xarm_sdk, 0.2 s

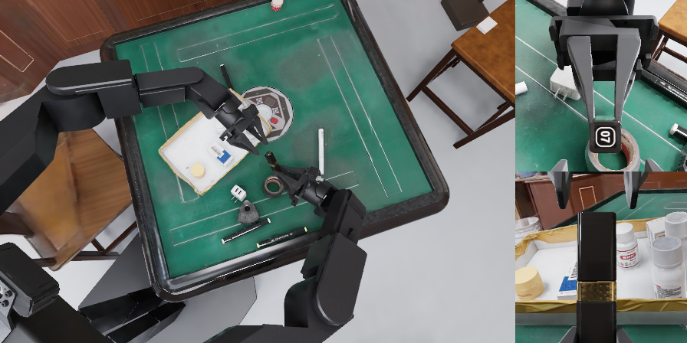R 497 -116 108, -3 100 -6, 98 1 -18, 17. L 506 -45 164, -6 -90 -43, -98 -2 18, 37. Camera 292 -211 926, 20 16 -97, 60 -80 -1
right.set_servo_cartesian([497.2, -116.2, 108.1, -109.1, -78.8, 20.3])
right.set_gripper_position(144)
left.set_servo_cartesian([506.3, -45.3, 164.0, 157.4, -62.1, -68.8])
left.set_gripper_position(312)

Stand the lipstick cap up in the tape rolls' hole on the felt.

right.set_servo_cartesian([497.3, -116.2, 108.3, -108.9, -78.8, 20.1])
right.set_gripper_position(99)
left.set_servo_cartesian([503.9, -58.0, 156.1, 157.3, -61.7, -68.9])
left.set_gripper_position(305)
